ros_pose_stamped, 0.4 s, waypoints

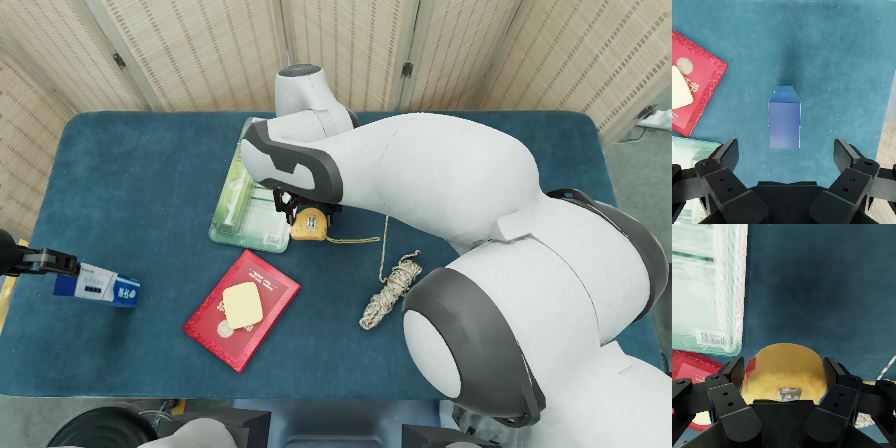R 472 86 82, -38 -3 -92, 8 -100 0, 69. L 279 466 271, 9 2 -100, -8 100 2, 85. Camera 149 -3 870, 38 4 -93, 8 -100 -1
right_pose: {position: {x: 0.4723, y: 0.0856, z: 0.0822}, orientation: {x: 0.980, y: 0.037, z: -0.197, w: 0.007}}
right_gripper: {position: 0.0694}
left_pose: {position: {x: 0.2785, y: 0.4657, z: 0.2712}, orientation: {x: -0.041, y: 0.998, z: 0.010, w: 0.048}}
left_gripper: {position: 0.0848}

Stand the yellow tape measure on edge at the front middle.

right_pose: {position: {x: 0.4016, y: 0.0529, z: 0.1087}, orientation: {x: 0.976, y: -0.215, z: 0.017, w: 0.008}}
right_gripper: {position: 0.0293}
left_pose: {position: {x: 0.2785, y: 0.4657, z: 0.2712}, orientation: {x: -0.041, y: 0.998, z: 0.011, w: 0.047}}
